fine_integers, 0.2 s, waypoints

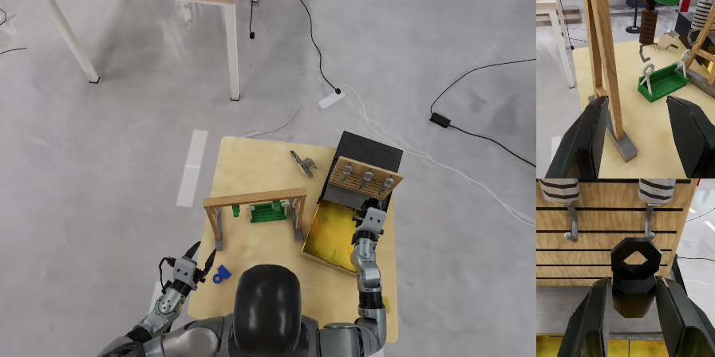R 374 -278 135, 94 -25 -23, -26 -97 -1, 28. L 206 182 161, 91 -38 -18, -39 -92 1, 42. Camera 9 22 1073, 42 1 -91, 7 -100 2
37401,-27794,13480,23264,-3186,18461,2799,20571,18160,16149,21939,-4378,18193,4210

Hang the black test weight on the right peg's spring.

37402,-28454,13448,23072,-3085,18596,0,20569,18156,16150,21915,-4374,18213,4246
